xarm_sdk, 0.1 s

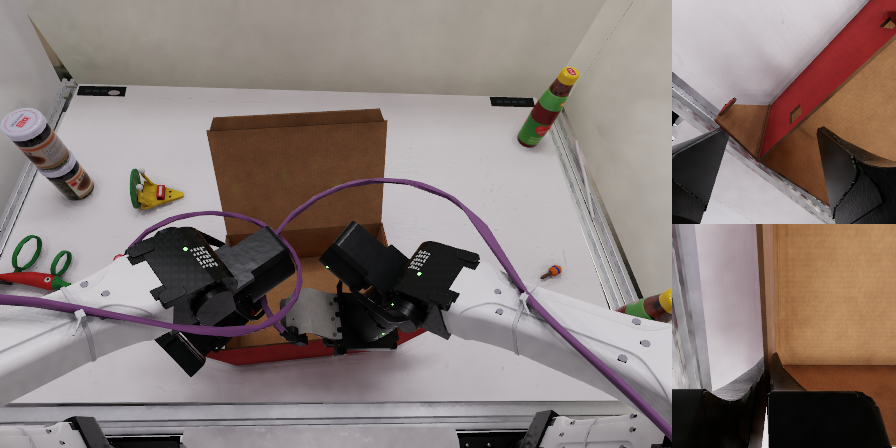R 164 -57 77, -4 37 -93, 100 10 -1, 2. L 170 147 103, 24 27 -93, 74 -67 -1, 77. Camera -1 5 702, 51 -4 -86, -2 -100 4
right.set_servo_cartesian([163.7, -56.9, 77.1, -179.7, -21.9, 95.5])
right.set_gripper_position(23)
left.set_servo_cartesian([169.6, 147.0, 102.7, -179.7, -21.5, 47.6])
left.set_gripper_position(740)

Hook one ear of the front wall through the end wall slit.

right.set_servo_cartesian([162.7, -61.4, 74.3, -179.0, -19.5, 94.8])
right.set_gripper_position(0)
left.set_servo_cartesian([178.7, 143.7, 100.1, -180.1, -21.9, 38.3])
left.set_gripper_position(581)
